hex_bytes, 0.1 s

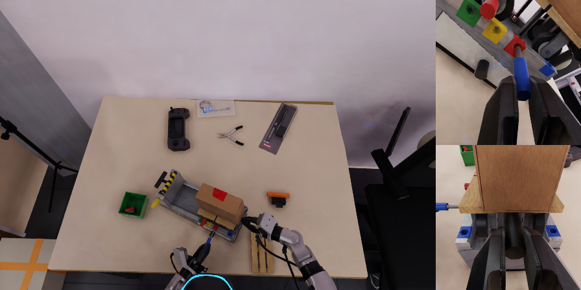R 92 966 231, -84 34 43, 45 0 89, 15. L -44 1022 159, 57 13 81, 58 -76 -29, 12. Camera 1099, 0 88 48, 100 1 0

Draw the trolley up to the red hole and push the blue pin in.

800800800800800800DDB8027FC81B800800800FFF
